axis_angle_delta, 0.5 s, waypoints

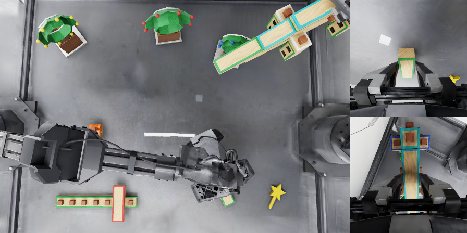R 249 -300 291, 19 -36 -91, -89 -46 0, 31. L -124 -142 27, -23 -12 -97, 45 -89 0, 31. Camera -7 -11 712, 9 -1 -100, 2 -100 1

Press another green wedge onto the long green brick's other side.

right position: 0.0 -0.1 0.0; rotation: 0.01 -0.41 -0.91 0.1; gripper: 0.0
left position: 0.0 0.0 4.0; rotation: 0.99 -0.13 0.03 0.6; gripper: 0.0
